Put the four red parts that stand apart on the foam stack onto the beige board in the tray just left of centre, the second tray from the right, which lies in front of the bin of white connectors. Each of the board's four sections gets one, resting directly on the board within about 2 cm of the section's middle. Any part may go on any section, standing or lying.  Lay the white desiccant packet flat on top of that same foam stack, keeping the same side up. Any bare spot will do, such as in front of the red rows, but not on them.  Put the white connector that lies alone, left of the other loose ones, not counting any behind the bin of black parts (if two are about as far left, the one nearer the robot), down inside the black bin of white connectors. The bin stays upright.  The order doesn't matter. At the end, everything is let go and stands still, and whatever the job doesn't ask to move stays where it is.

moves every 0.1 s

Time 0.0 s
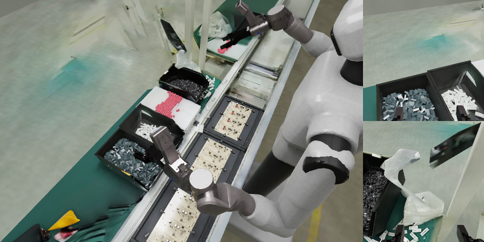C554 R553651483421559518525503597070e675645453 L469652339434529569573502569071e580676284

L501498504500501500500e498500500
L502494514501504501500e493500501
L505486530502508502500e486500503
L509479544503512503500e478499504
L515473556503516504500e471497505
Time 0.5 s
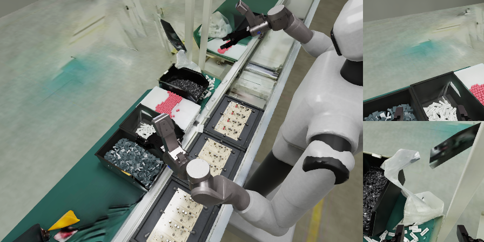C554 R553651483421559518525503597070e675645453 L472646353443525578581502559071e574676285

L522470564502520504500e465495506
L530467570501522505500e459492507
L538467571500524506500e456488507
L546470570497525506500e454484507
L551476565494526506500e451479508
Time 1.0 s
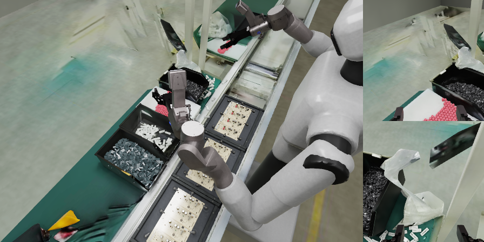C554 R553651483421559518525503597070e675645453 L490631388478522595597509521071e553670288

L556483558492526507500e452475507
L556493549490524507500e453470505
L555503539487523507500e455466503
L548513528483520508500e457461502
L540521517481517507500e460458500
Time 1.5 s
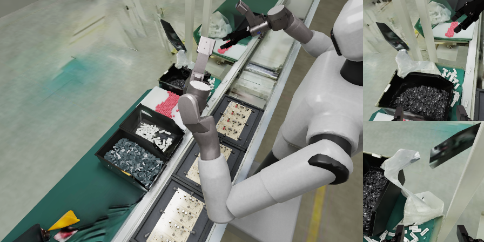C554 R553651483421559518525503597070e675645453 L518632408513543589596518477071e531654290

L530527506480515506500e466456498
L518532496480511506500e471455495
L507534488479507506500e476455493
L498534481479504505500e480456492
L491531476480501503500e485458490
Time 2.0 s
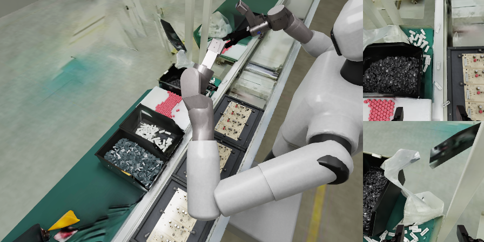C554 R553651483421559518525503597070e675645453 L525648404522573565589512456071e518633287

L484528472482499503500e489460489
L480523471483497502500e492464488
L479519470485496501500e495468489
L479514472488495501500e498473489
L481511474490495501500e499477490
